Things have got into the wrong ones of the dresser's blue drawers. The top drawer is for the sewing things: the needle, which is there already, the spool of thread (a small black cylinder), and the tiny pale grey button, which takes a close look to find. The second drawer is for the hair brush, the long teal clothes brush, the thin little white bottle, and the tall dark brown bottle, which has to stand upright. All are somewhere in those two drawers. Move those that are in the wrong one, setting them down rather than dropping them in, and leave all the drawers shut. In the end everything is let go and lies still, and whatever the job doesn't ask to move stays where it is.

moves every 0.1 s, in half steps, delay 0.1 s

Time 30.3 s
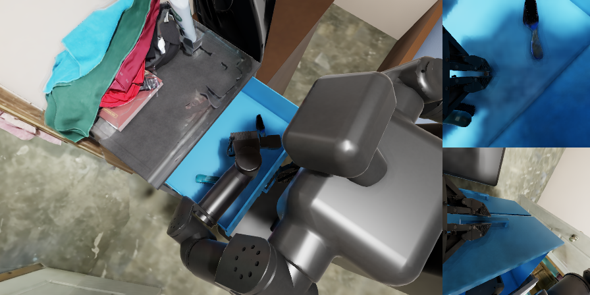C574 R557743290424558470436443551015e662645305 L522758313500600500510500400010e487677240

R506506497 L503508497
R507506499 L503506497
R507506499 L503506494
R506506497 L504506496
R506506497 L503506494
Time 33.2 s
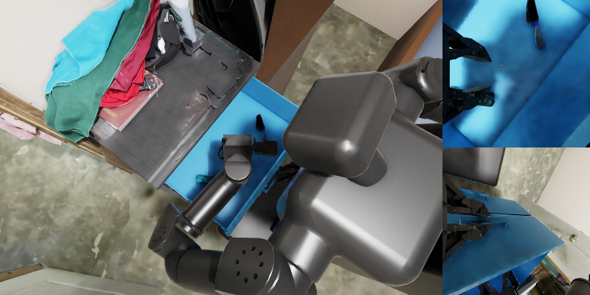C574 R557743290424558470436443551015e662645305 L515744305500600500498500400056e476670232

R507506499 L458452463501512501500e448444467
R507506499 L471472483500508503500
R506506497 L486490497
R506506497
R507506499
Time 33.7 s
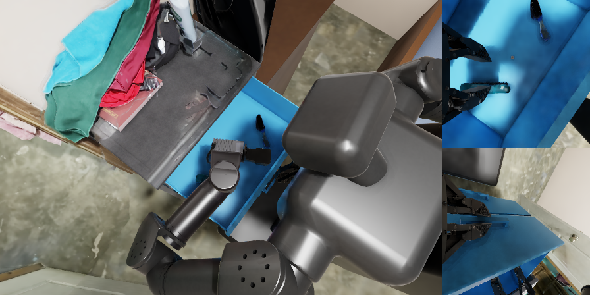C574 R557743290424558470436443551015e662645305 L508736299499600500491500400056e468661225

R507506499
R506506497
R506506497
R507506499
R507506499 L480520481e496494471
R506506497 L443552444e489478426
R506506497 L430558426e490472415
R507506499 L454534450496496501500e495482450
R507506499 L487510482
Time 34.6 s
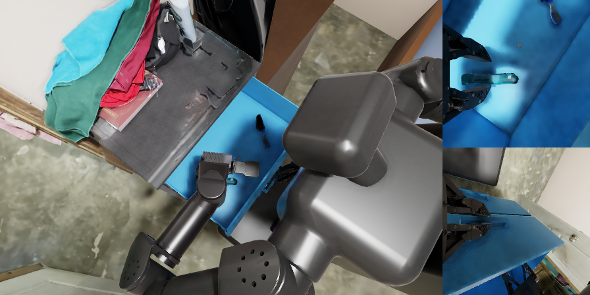C574 R557743290424558470436443551015e662645305 L500744291499600501490501400056e466658216

R506506497 L497502497
R506506497 L497502497
R507506499
R507506499
R506506497
R506506497
R507506499
R507506499 L497510500
R506506497 L496520498
R506506497 L496522496
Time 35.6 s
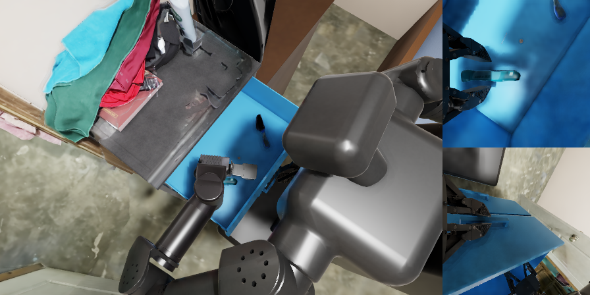C574 R557743290424558470436443551015e662645305 L499746290499600501491501400056e466658214

R507506499 L497520494
R507506499 L499520496
R506506497 L499518496
R506506497 L500512497
R507506499 L503512500
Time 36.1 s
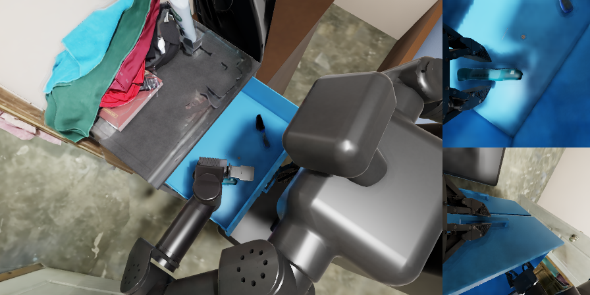C574 R557743290424558470436443551015e662645305 L497750289499600500491500400056e467658214

R507506499 L503512500
R506506497 L504512499
R506506497 L504512499
R507506499 L506510500
R507506499 L503510500
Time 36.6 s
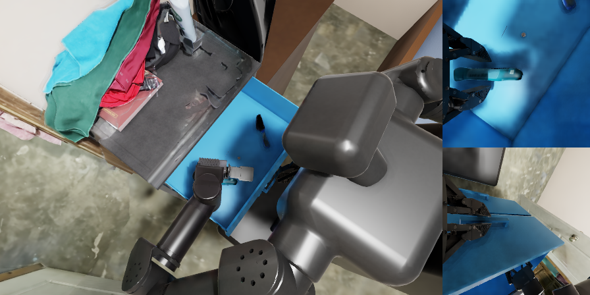C574 R557743290424558470436443551015e662645305 L497753289499600500491500400056e467659214

R506506497 L503508500
R506506497 L503508500
R507506499 L504508502
R507506499 L503506500
R506506497 L503506500
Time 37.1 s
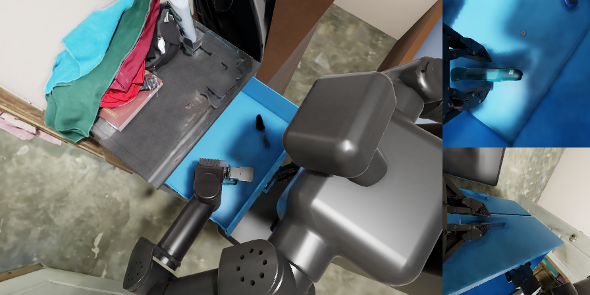C574 R557743290424558470436443551015e662645305 L497755289499600500491500400056e468660214

R506506497 L503506500
R507506499 L503506500
R507506499 L503506500
R506506497 L503506500
R506506497 L504506499
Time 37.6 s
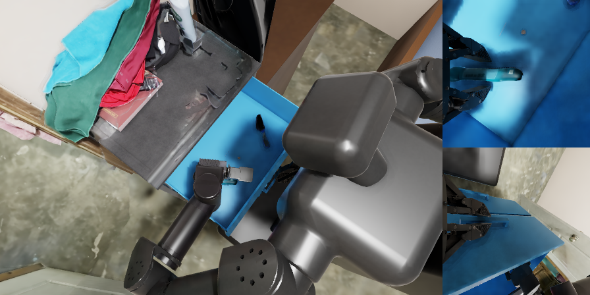C574 R557743290424558470436443551015e662645305 L497756289499600500491500400056e468660215

R507506499 L506506500
R507506499 L504506502
R506506497 L501506501
R506506497 L501504501
R507506499
